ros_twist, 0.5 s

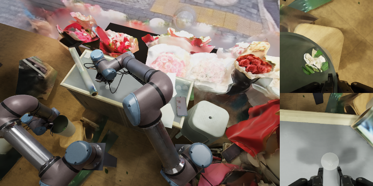R 523 257 48, 0 0 -100, 26 97 0, 27. L 261 837 -349, 2 -6 -100, -42 90 -7, 5. Camera -81 -23 1033, 46 3 -89, 2 -100 -2

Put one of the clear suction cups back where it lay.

right_twist: {linear: {x: -0.024, y: 0.007, z: -0.034}, angular: {x: 0.00, y: 0.00, z: 0.00}}
right_gripper: {position: 0.028}
left_twist: {linear: {x: -0.001, y: -0.002, z: 0.002}, angular: {x: 0.00, y: 0.00, z: 0.00}}
left_gripper: {position: 0.045}
